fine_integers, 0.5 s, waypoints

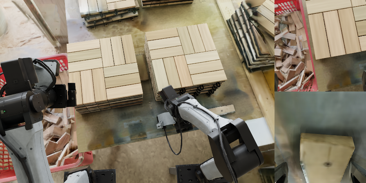R 229 -176 393, 1 -27 -96, 99 15 -3, 74. L 275 271 696, 47 -1 -88, -3 -100 -1, 98. Camera 41 36 1294, 35 -2 -94, -6 -100 0
22854,-17614,39287,19073,22335,-2953,7396,27452,27102,69551,-30458,447,-7668,9820

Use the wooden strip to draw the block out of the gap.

22859,-17636,39014,19061,22321,-2941,6186,27449,27099,69551,-30459,448,-7667,9820
